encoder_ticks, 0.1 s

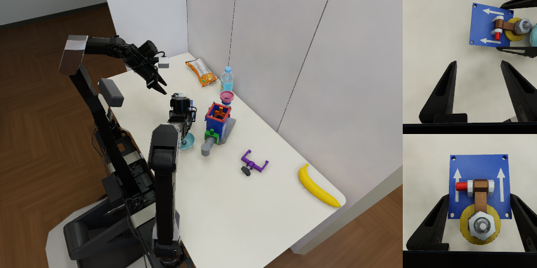R joints 51 123 -76 -17 5 -1, 315 117 80, 46 74 -49, 85 -53 0, 80. L joints -23 87 -77 46 -2 1, 274 205 172, 52 -25 -82, -43 -90 0, 58. Camera -15 -563 831, 34 54 -77, 85 -53 0
2632,3443,1188,1858,2105,2032,80,1781,3036,1176,2572,2022,2061,58

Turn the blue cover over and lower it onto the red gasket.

2626,3415,1178,1808,2102,2042,39,1781,3036,1176,2572,2022,2061,59
